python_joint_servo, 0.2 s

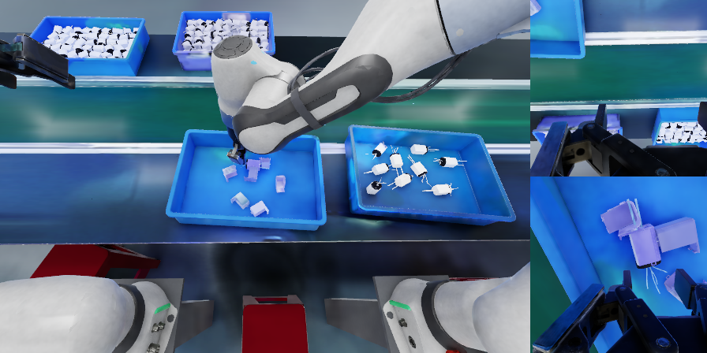R joints 7 35 41 -114 -34 137 2, 413 96 67, 0 -1 -100, -92 39 -1, 46. L joints 5 -62 6 -160 2 125 8, 344 399 387, 44 2 -90, -1 100 2, 88. Camera 35 52 655, 46 -2 -89, -1 -100 2
right.servo_j([0.118, 0.609, 0.722, -1.991, -0.596, 2.384, 0.031])
right.gripper.move(0.046)
left.servo_j([0.090, -1.081, 0.098, -2.796, 0.042, 2.181, 0.135])
left.gripper.move(0.088)

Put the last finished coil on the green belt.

right.servo_j([0.113, 0.643, 0.712, -2.006, -0.642, 2.423, -0.006])
